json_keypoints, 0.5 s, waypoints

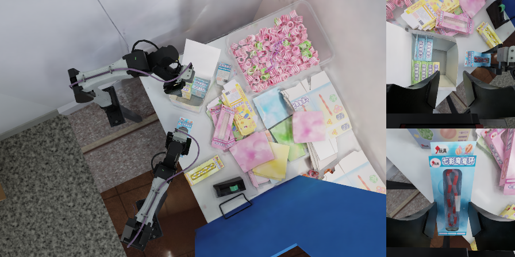R 290 21 105, 45 58 -68, 80 -60 2, 60. L 373 213 276, 54 -56 -63, -54 -80 24, 50. Camera 339 -25 1284, 2 6 -100, 94 -33 0
{"right": {"points": [236.3, -48.3, 186.2, 258.2, 45.3, 103.8, 322.7, -2.8, 105.7]}, "left": {"points": [308.4, 279.4, 351.4, 354.3, 184.7, 284.1, 392.1, 240.6, 267.1]}}

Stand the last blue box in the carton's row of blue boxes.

{"right": {"points": [247.1, -28.7, 208.8, 287.6, 85.0, 176.3, 344.6, 45.0, 182.6]}, "left": {"points": [284.4, 257.6, 365.3, 328.2, 148.8, 322.0, 363.1, 199.2, 287.8]}}
